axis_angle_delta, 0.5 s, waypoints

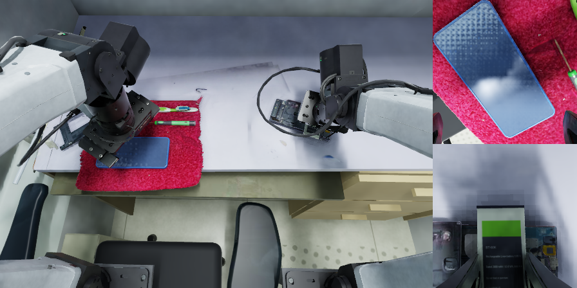R 372 -230 38, 46 -14 -88, -31 -95 -1, 35. L 272 184 101, 8 14 -99, 85 -52 -1, 92. Camera 55 -3 569, 41 2 -91, 2 -100 -1

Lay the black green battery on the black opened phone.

right position: -0.1 -0.5 -1.3; rotation: -0.37 0.04 -0.93 1.8; gripper: 2.4
left position: 0.0 0.0 0.0
